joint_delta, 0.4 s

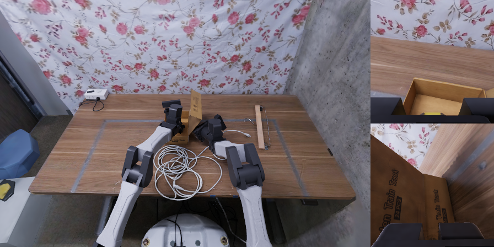R joints 13 141 95 27 -17 64, 608 -22 61, 81 49 -31, -7 -45 -89, 0. L joints -20 157 138 -6 -26 -14, 689 76 63, 92 14 -37, 17 -99 4, 21. Camera -100 -29 837, 70 3 -71, 3 -100 -2

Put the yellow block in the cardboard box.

R500500500500500500501 L500519507478493496479
